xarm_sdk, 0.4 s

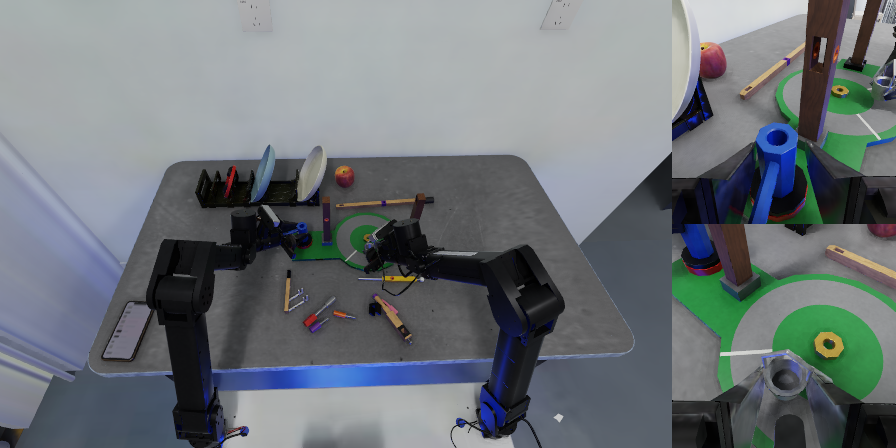R 437 -77 45, 58 50 -65, 65 -76 0, 31. L 491 121 72, 51 -79 -34, -84 -54 0, 39. Camera -106 49 832, 63 -3 -78, -4 -100 1
right.set_servo_cartesian([436.8, -77.4, 45.4, 179.7, -49.7, 41.1])
right.set_gripper_position(290)
left.set_servo_cartesian([490.9, 121.2, 72.2, 179.9, -70.3, -57.2])
left.set_gripper_position(365)

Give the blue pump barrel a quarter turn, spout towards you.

right.set_servo_cartesian([436.8, -77.4, 45.4, 179.8, -49.6, 41.1])
right.set_gripper_position(0)
left.set_servo_cartesian([494.4, 119.6, 69.8, 180.0, -70.1, -56.6])
left.set_gripper_position(373)
